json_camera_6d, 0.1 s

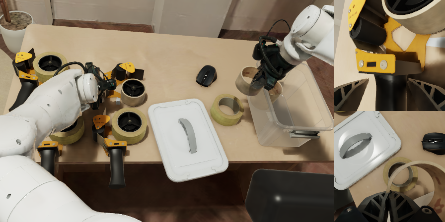R 256 -76 902, -39 46 80, 32 -75 59, 4. L -235 -91 1024, 1 -13 99, 11 99 12, 53. Camera 853, 17 -56 -81
{"right": {"position": [0.256, -0.076, 0.902], "rotation": [-0.865, -0.480, -0.144, 0.315, -0.745, 0.588], "gripper": 0.004}, "left": {"position": [-0.235, -0.091, 1.024], "rotation": [0.994, -0.107, -0.027, 0.109, 0.986, 0.125], "gripper": 0.053}}

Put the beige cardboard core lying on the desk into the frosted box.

{"right": {"position": [0.292, -0.086, 0.889], "rotation": [-0.843, -0.528, -0.106, 0.377, -0.720, 0.582], "gripper": 0.000}, "left": {"position": [-0.227, -0.092, 1.035], "rotation": [0.994, -0.106, -0.030, 0.108, 0.986, 0.125], "gripper": 0.053}}
